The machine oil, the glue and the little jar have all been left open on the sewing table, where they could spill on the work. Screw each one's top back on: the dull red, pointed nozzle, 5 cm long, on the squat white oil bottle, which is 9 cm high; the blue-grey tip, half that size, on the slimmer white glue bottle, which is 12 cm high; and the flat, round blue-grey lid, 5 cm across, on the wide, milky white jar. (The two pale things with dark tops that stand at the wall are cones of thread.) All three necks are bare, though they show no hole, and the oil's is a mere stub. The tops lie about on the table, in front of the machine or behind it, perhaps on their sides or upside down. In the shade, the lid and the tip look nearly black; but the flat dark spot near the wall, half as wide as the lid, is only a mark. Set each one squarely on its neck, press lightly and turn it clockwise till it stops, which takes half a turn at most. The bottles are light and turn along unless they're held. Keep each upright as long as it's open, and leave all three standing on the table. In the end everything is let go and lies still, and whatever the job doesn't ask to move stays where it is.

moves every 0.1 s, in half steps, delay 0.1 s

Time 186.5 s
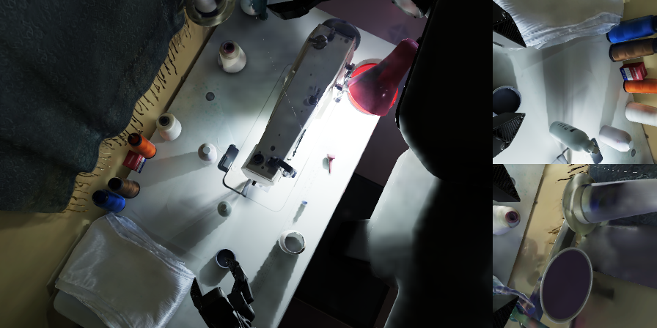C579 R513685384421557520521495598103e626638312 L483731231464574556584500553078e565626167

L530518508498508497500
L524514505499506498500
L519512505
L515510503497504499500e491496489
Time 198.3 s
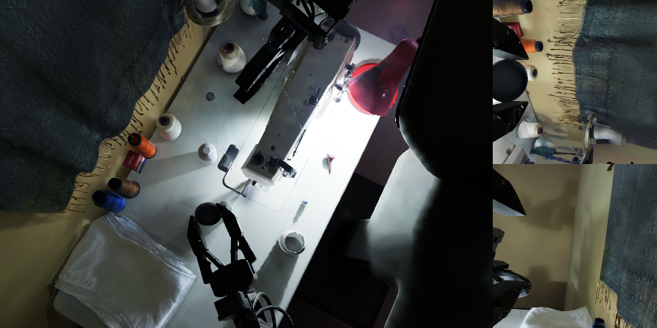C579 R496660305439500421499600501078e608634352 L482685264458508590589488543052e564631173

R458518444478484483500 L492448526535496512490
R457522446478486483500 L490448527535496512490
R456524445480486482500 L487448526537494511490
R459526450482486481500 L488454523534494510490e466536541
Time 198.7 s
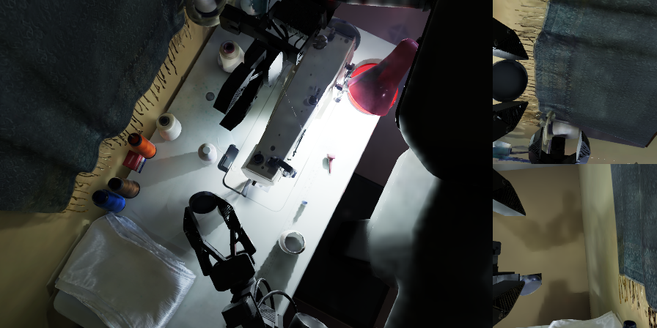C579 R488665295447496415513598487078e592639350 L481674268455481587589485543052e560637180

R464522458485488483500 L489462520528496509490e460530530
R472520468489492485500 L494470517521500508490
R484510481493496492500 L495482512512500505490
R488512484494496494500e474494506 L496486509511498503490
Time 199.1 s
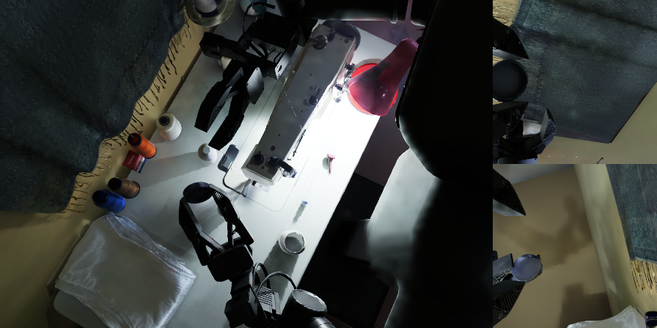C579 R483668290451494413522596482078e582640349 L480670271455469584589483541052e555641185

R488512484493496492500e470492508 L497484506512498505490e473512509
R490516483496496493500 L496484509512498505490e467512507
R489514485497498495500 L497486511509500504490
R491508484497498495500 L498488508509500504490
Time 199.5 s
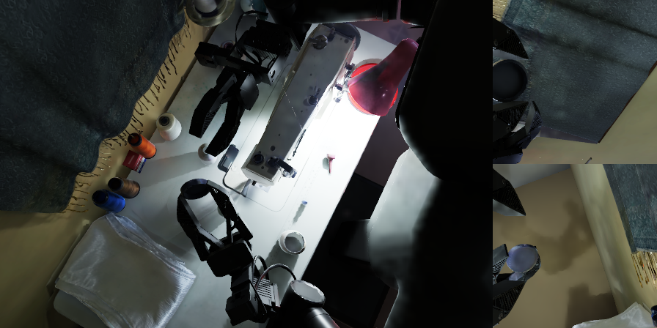C579 R481670288452493413526594478078e577639349 L479667272455462581589482541052e552643187

R492508486497498495500 L497488506508500502490
R493508488495496496500 L497488506506498503490e480506505
R493508488495496496500e476492507 L499488505506498503490e478506506
R494506490e484492509 L499494505
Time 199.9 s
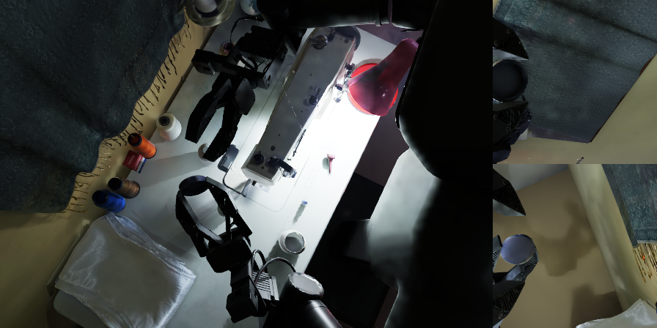C579 R479671285453492412530592476078e574639348 L479665273455457578589481541052e550644189

R500506493 L499494503
hold
hold
hold
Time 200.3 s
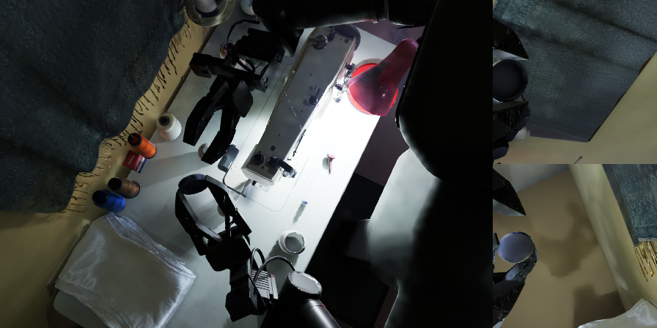C579 R479672285454492412530592476078e572639348 L479664273455457578589481541052e549644189

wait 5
R498498489498500497500
R494494478497498495500
R493494465495496496500
R494492462
R494492469498498497500
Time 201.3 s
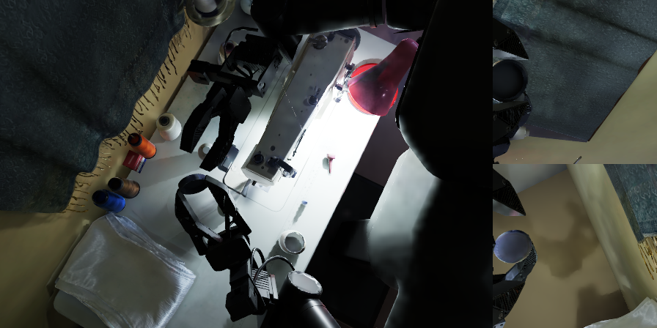C579 R477671280454492411533591475078e571639347 L479664273455457578589481541052e549644189

R499496482
R500498484
R497496483e500498504
R498494480e498498504
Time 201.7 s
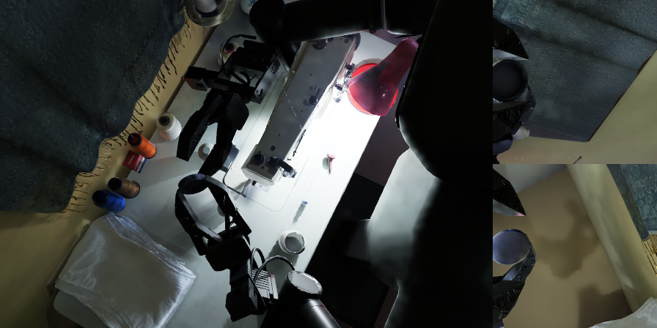C579 R477670276454492411534590474078e571640346 L479664273455457578589481541052e549644189

R502498483
R500498488
R497498488
R497496483
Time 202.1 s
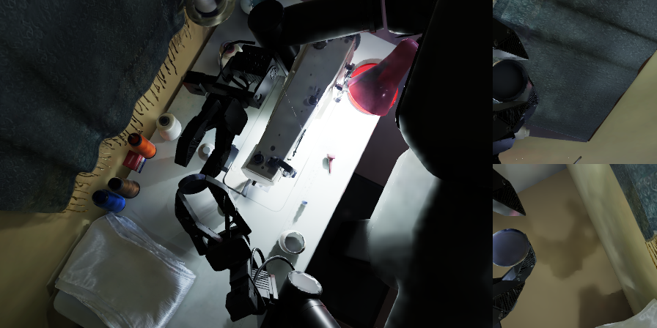C579 R476670274455492411534590475078e571640346 L479664273455457578589481541052e549644189

R499496487498500501460
R501498495498500501460
R501500497500500500460
R501500497500500500460
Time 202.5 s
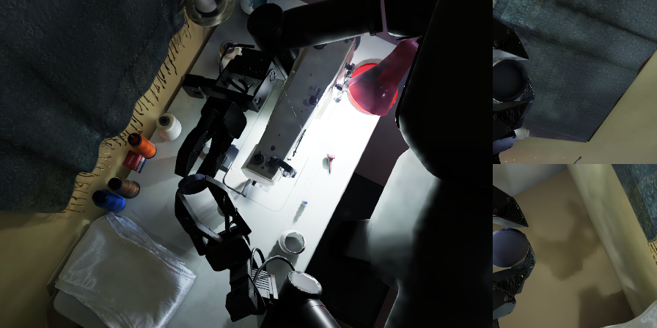C579 R476669273455492411534590474052e571640345 L479664273455457578589481541052e549644189

R502500499500500500460
R502500499500500500460
hold
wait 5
R502500499500498500514
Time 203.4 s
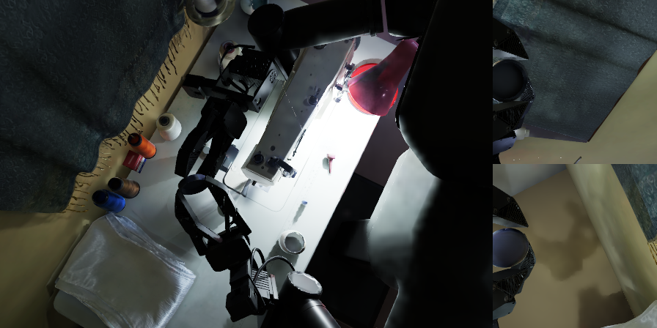C579 R476669273454492411534590474053e571640345 L479664273455457578589481541052e549644189

R502500499500498500510
R501500497500500500508
hold
hold
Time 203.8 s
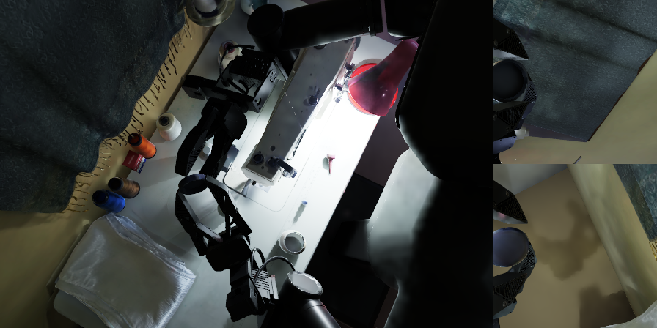C579 R476669272455492411534590474061e571640345 L479664273455457578589481541052e549644189

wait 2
R498498501
R498498497
R500498496
R502496492
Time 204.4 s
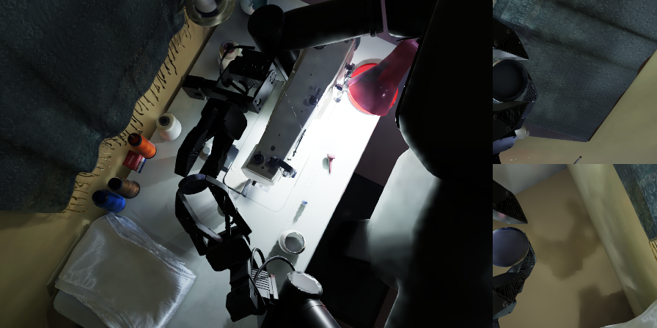C579 R476669272455492411534590474061e572641345 L479664273455457578589481541052e549644189

R501498495
hold
R500500500500500500460
R500498500500500500460
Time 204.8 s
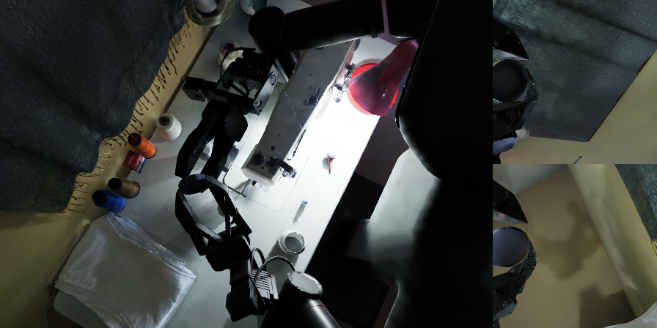C579 R476668271455491411534590474053e572641344 L479664273455457578589481541052e549644189

R500500500500500500460
R500500500500500500460
R500500500500500500460
hold
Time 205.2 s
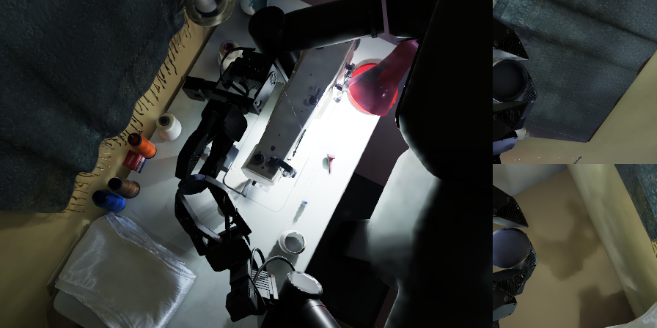C579 R476668271455492411534590474052e572641344 L479664273455457578589481541052e549644189

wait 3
L500500500501500502527
L500500500501500502527
L498500501502500499524
L500502500502500499510
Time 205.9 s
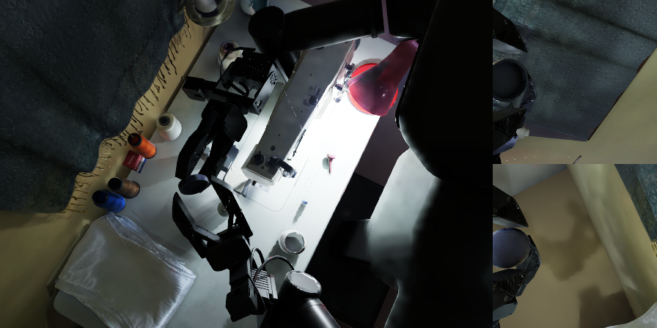C579 R476669271455492411534590474052e572641344 L479664273455456578589481541077e549645189

hold
hold
hold
hold
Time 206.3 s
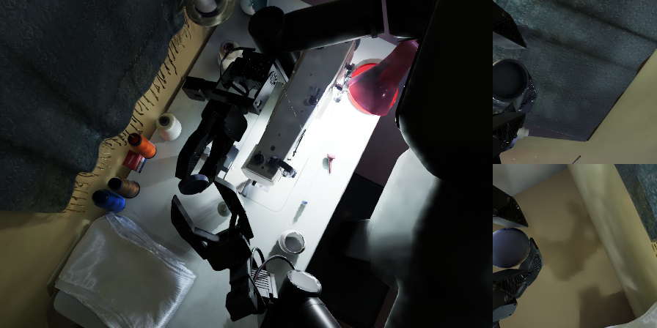C579 R476669271455492411534590474052e572641344 L479664273455456578589481540078e549644189

L508502482
L517506465
L531518450495502499500
L538526443492504498500
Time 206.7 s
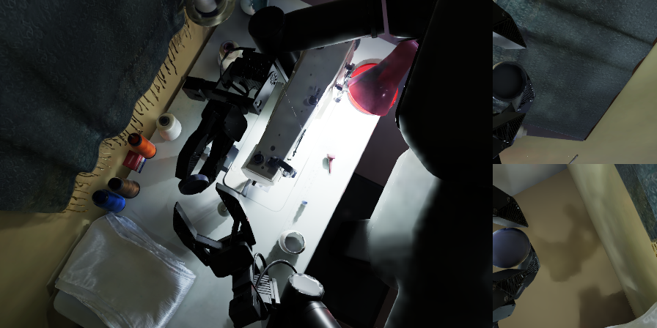C579 R476669271455492411534590474052e572641344 L481665267456456578590481540078e549643187

L532524451493504500500
L533540469483510498500
L535556477476516498500
L526548478480512498500
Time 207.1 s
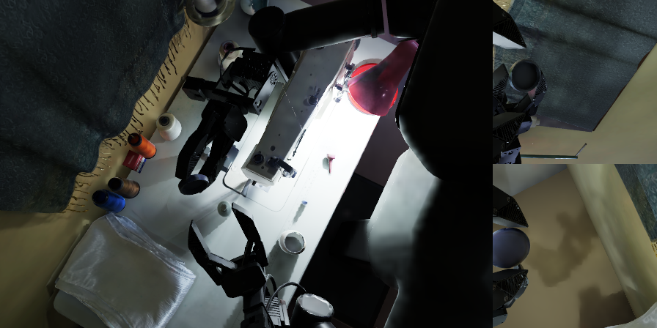C579 R476669271455492411534590474052e572641344 L489674260462466586592485535078e550640180

L527546479478512499500
L534556478476516498500
L524548474480512498500e507490484
L526546478481514499520e507492489
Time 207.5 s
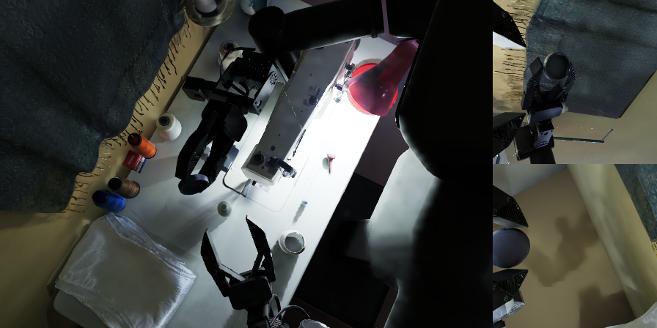C579 R476669271455492411534590474052e572641344 L495683257471479593596489527080e549638176

L530552476477514500520
L521540481483510498515
L521542476483510498506
L533554476477516500500
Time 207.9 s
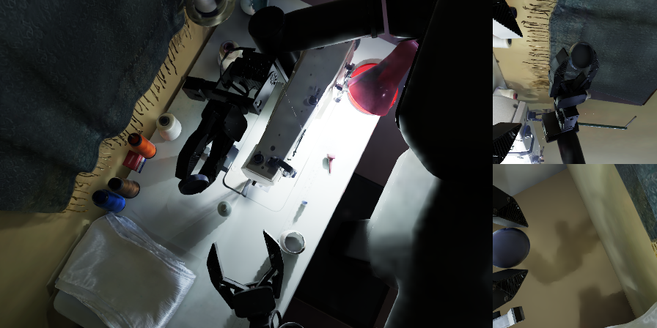C579 R476669271455492411534590474052e572641344 L501692254480491598598492520098e549637174

L525546476479512500500
L524546474481512499500
L535554473479516500500
L526548473479514500500
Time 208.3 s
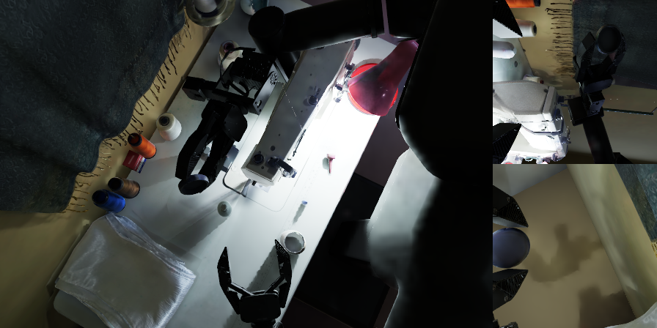C579 R476669271455492411534590474052e572641344 L507701250489504599599493511098e547636172

L523546475480512502500
L531552473479516503500e494498497
L527546475482514501500
L521546476482512501500
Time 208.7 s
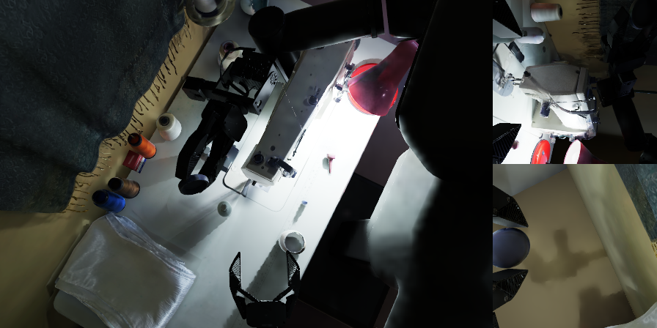C579 R476669271455492411534590474052e572641344 L514710245499517599600496502098e545636171

L532554475479514503500
L523548473481512504500
L525548472483512503500
L526552473481514504500
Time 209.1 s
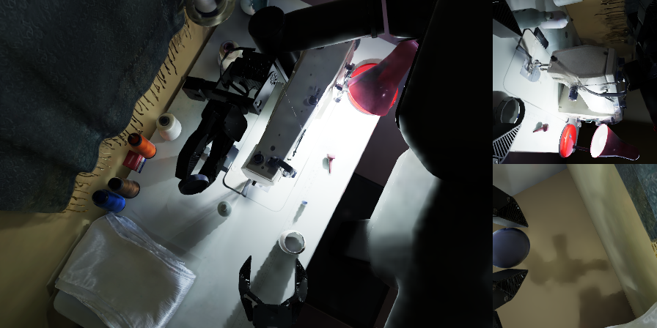C579 R476669271455492411534590474052e572641344 L521721241509530595600497491098e544636171

L524548477482514506500
L510528485490508503500
L505522485492504502500
L511526487490506503500
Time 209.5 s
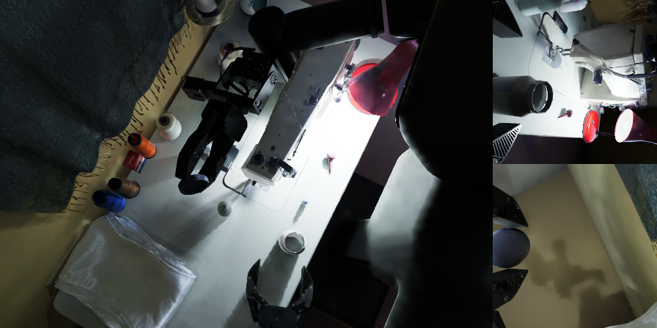C579 R476669271455492411534590474052e572641344 L526729237516539591599498484098e542637172

L513526486492506502500
L506520487494504501500
L505516493495504503500
L506514494495504503500
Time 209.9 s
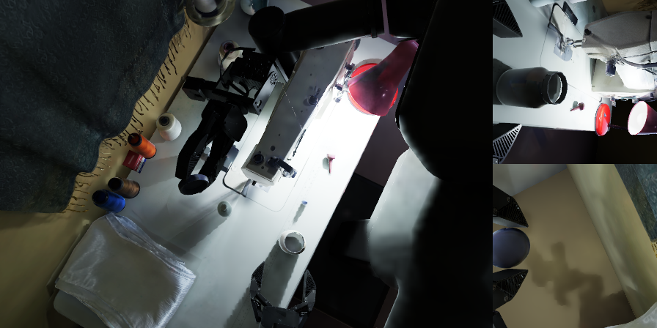C579 R476669271455492411534590474052e572641344 L529733235519544588598499480098e541638172

L503512494
L502510492496502500500
L503512494496504500500
L504510495
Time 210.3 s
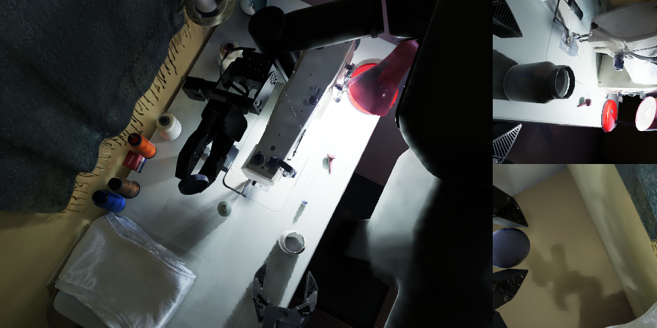C579 R476669271455492411534590474052e572641344 L530735234520546587597498478098e540638173

L500506496
hold
hold
hold
